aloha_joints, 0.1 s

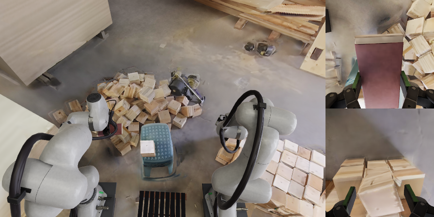R joints -14 27 -4 -145 -6 177 -68, 440 -522 -52, 7 -6 -100, 85 -51 9, 90. L joints 20 -26 -36 -159 -22 135 -92, 356 298 163, 0 0 -100, 99 11 0, 71. Camera -180 -15 1244, 54 -1 -84, 0 -100 2
[0.341, -0.459, -0.628, -2.773, -0.378, 2.355, -1.607, 0.79, -0.239, 0.479, -0.064, -2.533, -0.110, 3.097, -1.181, 1.00]

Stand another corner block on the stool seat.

[0.341, -0.459, -0.628, -2.773, -0.378, 2.355, -1.607, 0.34, -0.230, 0.559, -0.070, -2.488, -0.109, 3.115, -1.178, 1.00]
